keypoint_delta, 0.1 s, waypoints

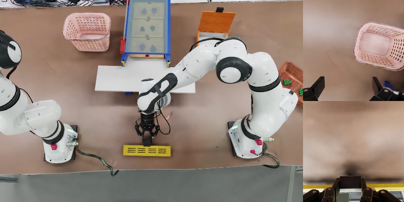R -40 1240 265, -3 67 -74, 100 -1 -5, 41. L -570 814 889, 2 100 -2, 98 -1 21, 87. Camera 1267, -1 93 38, 100 1 0

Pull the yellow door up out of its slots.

R498512497540495496460497500 L500500500496500499504500501
